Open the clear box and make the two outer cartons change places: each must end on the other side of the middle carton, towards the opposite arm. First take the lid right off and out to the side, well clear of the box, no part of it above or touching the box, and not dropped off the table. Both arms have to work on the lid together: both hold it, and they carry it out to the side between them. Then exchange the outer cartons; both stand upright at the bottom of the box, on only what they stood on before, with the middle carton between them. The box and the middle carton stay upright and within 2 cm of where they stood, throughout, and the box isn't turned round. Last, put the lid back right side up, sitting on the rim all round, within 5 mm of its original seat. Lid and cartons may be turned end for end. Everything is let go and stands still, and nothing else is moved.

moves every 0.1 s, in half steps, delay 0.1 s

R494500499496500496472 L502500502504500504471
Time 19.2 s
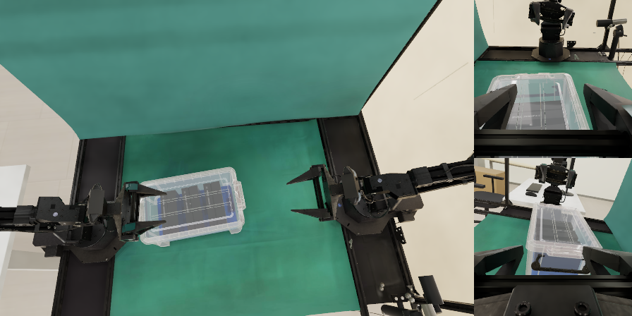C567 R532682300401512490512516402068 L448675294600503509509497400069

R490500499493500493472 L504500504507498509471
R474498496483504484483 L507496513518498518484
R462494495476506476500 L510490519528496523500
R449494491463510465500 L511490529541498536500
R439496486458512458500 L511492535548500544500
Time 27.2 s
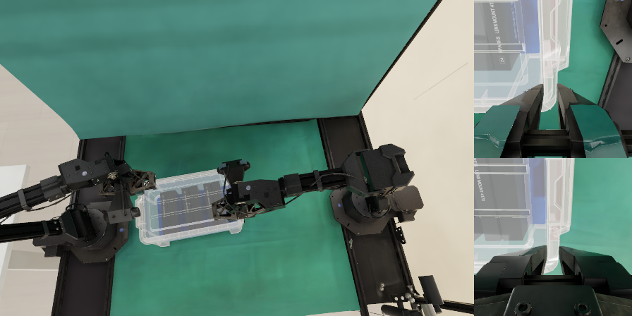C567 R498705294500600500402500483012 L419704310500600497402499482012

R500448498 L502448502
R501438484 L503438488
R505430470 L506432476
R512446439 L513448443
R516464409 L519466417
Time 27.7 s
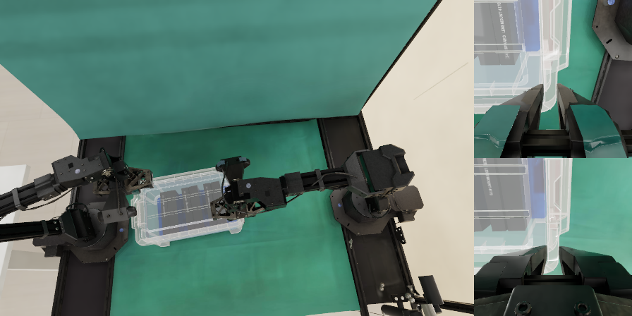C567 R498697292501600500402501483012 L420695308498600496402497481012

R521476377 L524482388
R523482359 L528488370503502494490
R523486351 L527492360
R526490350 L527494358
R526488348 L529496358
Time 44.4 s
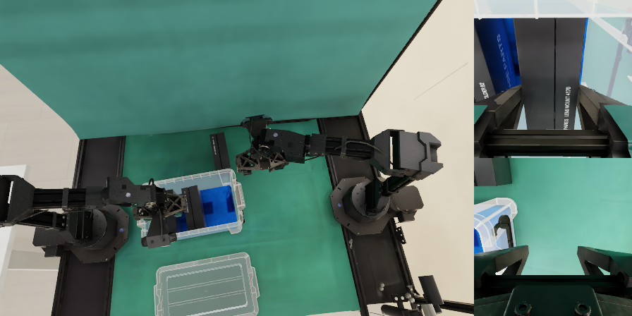C567 R514702324499600500401499483050 L440715297497600498402496481049

R529504354 L510372503501500494490
R525506356 L524388504501500494490
R523508355 L537406507501500492490
R515516355 L569440514501500494490
R509524354 L595468521
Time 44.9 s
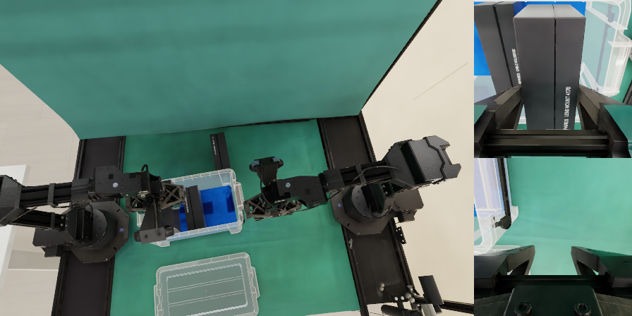C567 R520702291498600500401498483041 L445694298498600498402497481049

R493538357 L622482527
R481544358 L638484530
R470552363 L628490528
R464558364 L612494524501500494490
R460560368 L579516517501500494490
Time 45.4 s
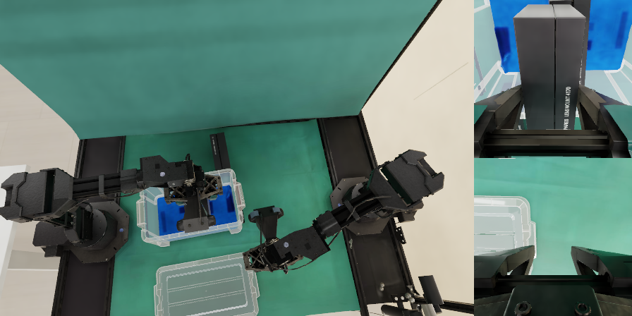C567 R517710259499600501402499482041 L470694304497600498402496481049

R460560368 L555534511501500494490
R466558385 L532556505501500494490
R473558401 L518570502501500492490
R480568434 L506572499
R485578461 L502568498
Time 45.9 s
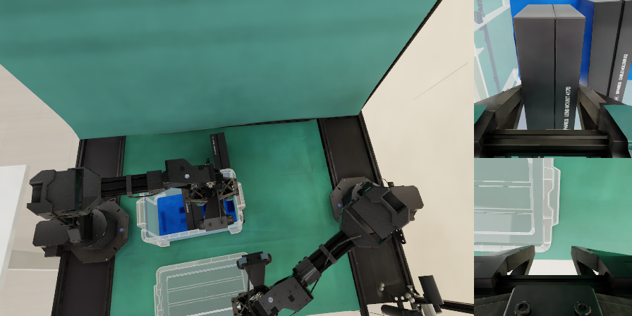C567 R510722234499600501402499482041 L479707306498600498402498481049

R489570483 L502550498
R493560493 L502542498
R498536500 L504526498
R502522502 L504516498
R504512504 L502504498
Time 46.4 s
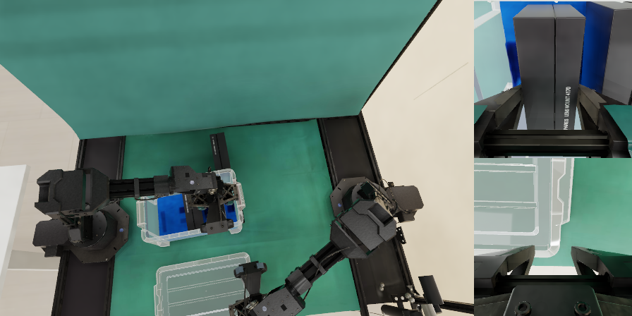C567 R508733230498600500402498482041 L478719306498600498402498481049

R504510504
R504510504 L504498500
R504508504
R504506504
R502504502
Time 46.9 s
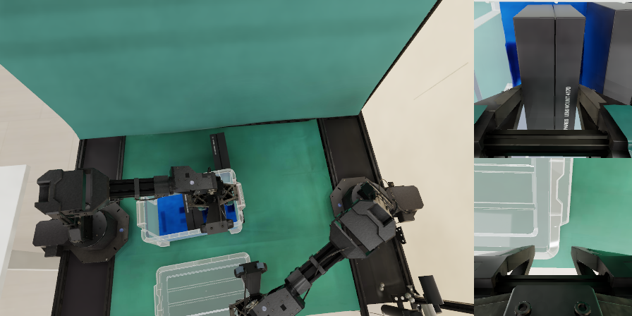C567 R508734230499600500402499482041 L478720306499600498402498481049

R500504502
hold
hold
hold
hold
L500498500500500498514
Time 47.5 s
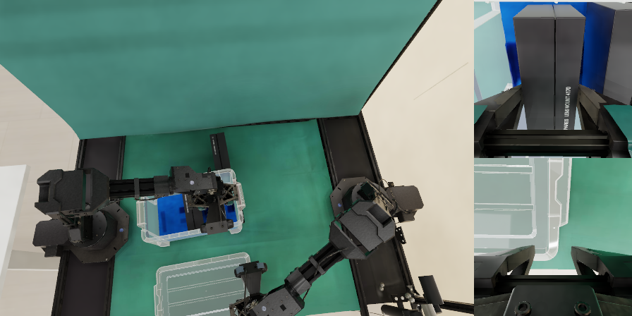C567 R509735230499600501402499482041 L478720306499600498402498481049

L500496500500500498510
L498482500500500498506
L500464500
L500432500
L502402500
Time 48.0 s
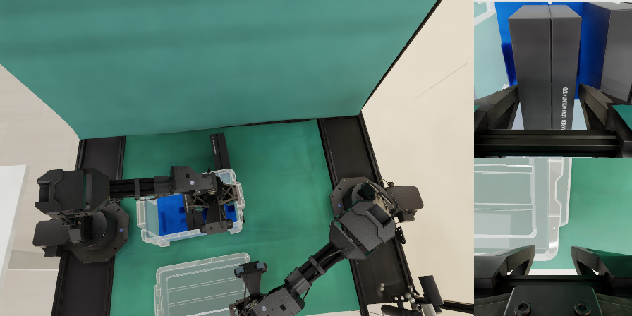C567 R509735230499600501402499482041 L477719305496600498402496481058

L499382506503500492500
L499376512503500490500
L501398538501500490500
L503418560501500490500
L506444595501498492510
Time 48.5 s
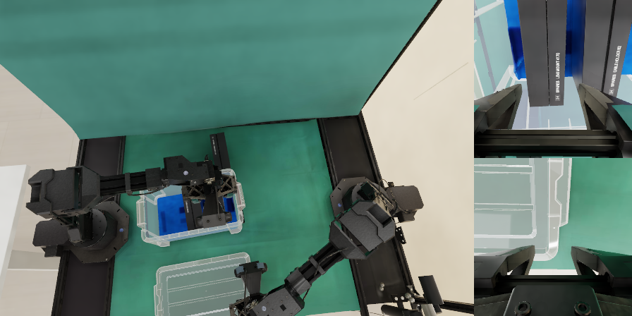C567 R509735230499600501402499482041 L477703309496600497402496482058

L512462616503498492510
L514480636503496494506
L513482644
L514488636
L513492626
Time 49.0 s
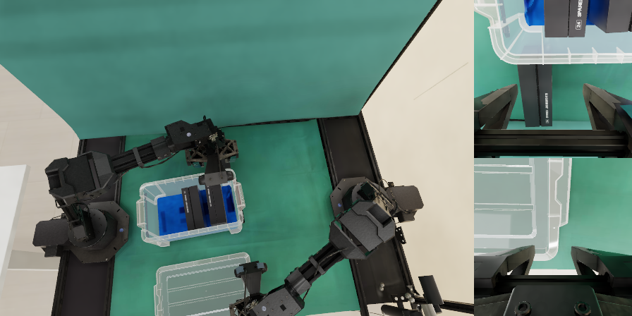C567 R509735230499600501402499482041 L479700336498600497402497481067

L512516593
L510536571
L508556541
L508564523503502494500
L505558509
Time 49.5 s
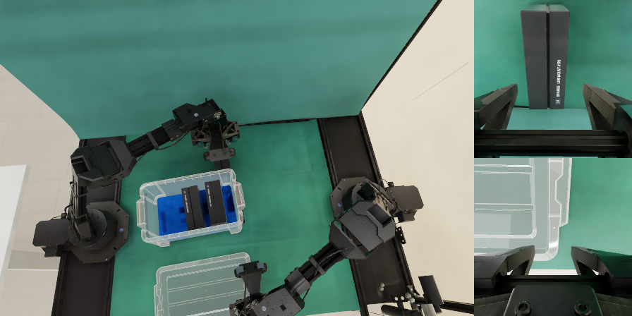C567 R509735230499600501402499482041 L480711354499600497402498480067

L504544502
L502518500
hold
L502488500
L500486500
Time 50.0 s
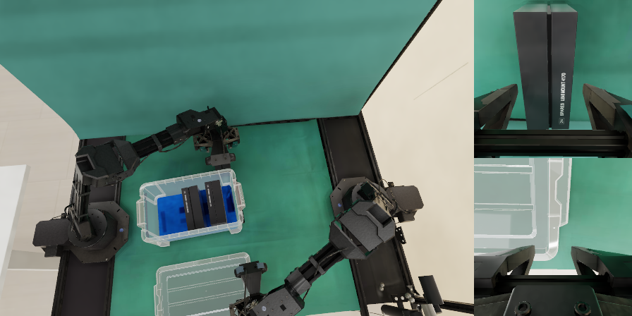C567 R509735230499600501402499482041 L480720354499600497402498481067

L502484500
L502486500
L502486498
L502486500
L500486502
L502486500
L502490500
L500496500
hold
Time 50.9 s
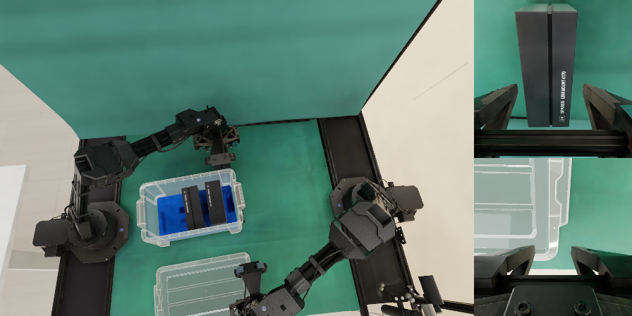C567 R509735230499600501402499482041 L480719354500600497402499481067

hold
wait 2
L500512502
L504524502
L502538500
L500546500
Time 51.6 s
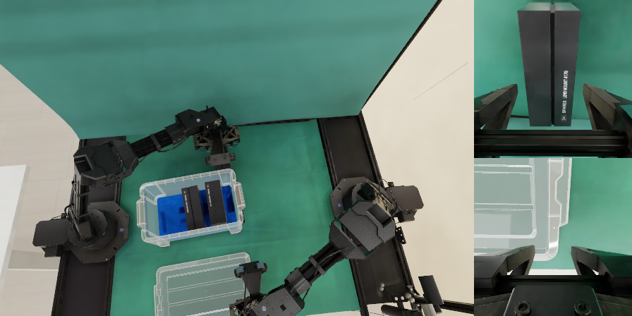C567 R509735230499600501402499482041 L481719355501600498402501481067

L498546498
L496544498
L498538498
L498532498497500506500
L498528498497500506495
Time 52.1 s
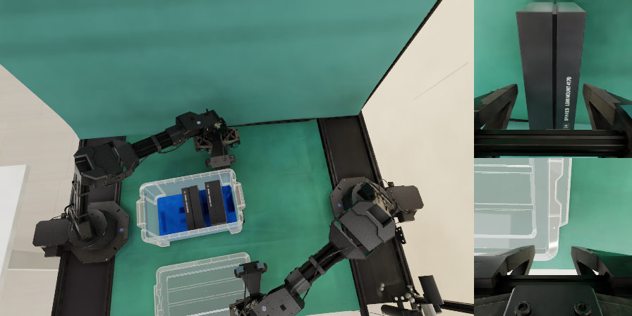C567 R509735230499600501402499482041 L481723355502600499402502481067

L498526498497498506495
L498526498497498506490
L498526498497500506493
L500526498
L500518498
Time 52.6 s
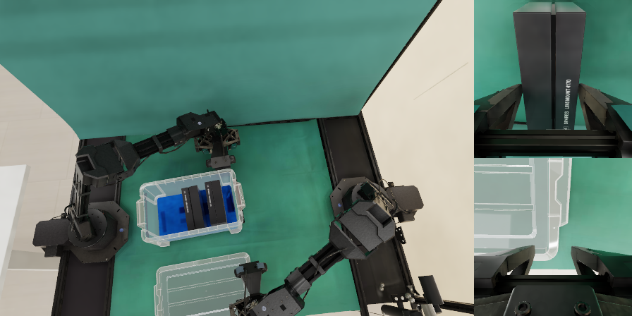C567 R509735230499600501402499482041 L481724355501600498402501481058

L502508498
L502504498
L502500498500500498485
L502500498500500498485
L500500498500500500489
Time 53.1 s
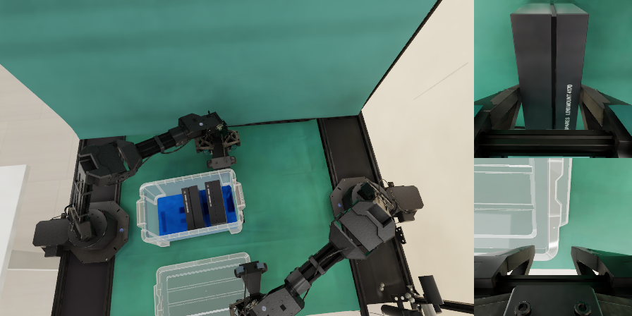C567 R509735230499600501402499482041 L480726355500600498402499481054

L502498498500500500490
L502498498500500500490
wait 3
L500484498
L500468498
L498434500
L498404500
